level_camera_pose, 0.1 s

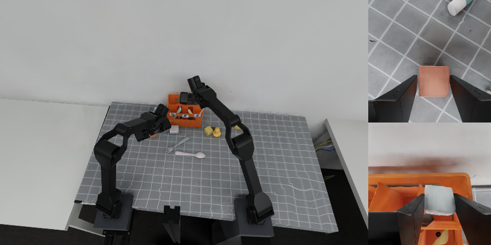R 80 827 717, -3 79 62, 100 8 -5, 32. L -159 921 571, -19 91 37, 89 -1 46, 40. Camera 959, 1 82 57, 100 -2 0
R520707429497579562600508495032 L460730393481591537589499546040

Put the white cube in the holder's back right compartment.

R520707429497579561599509495025 L460731392481591537589499546047
